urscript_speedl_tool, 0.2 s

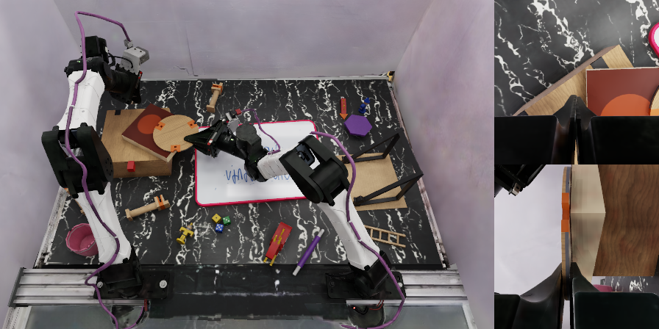R -166 805 566, -90 0 43, 0 100 0, 5. L -328 768 687, 33 77 55, 86 0 -52, 0. Camera 930, 1 86 51, 100 -1 0

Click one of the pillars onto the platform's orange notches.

speedl(in_tool([-0.004, -0.012, -0.003, 0.00, 0.00, 0.00]), a=5) # right
rq_move(255) # right
speedl(in_tool([0.000, 0.000, 0.000, 0.00, 0.00, 0.00]), a=5) # left
rq_move(255) # left
